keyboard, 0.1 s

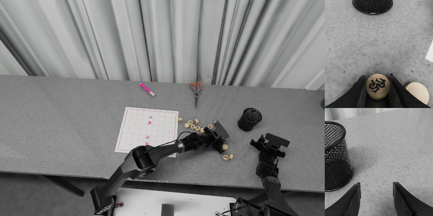R 501 826 387, 39 43 81, 90 0 -44, 38. L 303 887 416, 70 62 35, 45 0 -89, 25. Camera 905, 0 82 57, 100 0 0

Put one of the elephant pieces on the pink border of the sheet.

R> x1 L> r9 x7
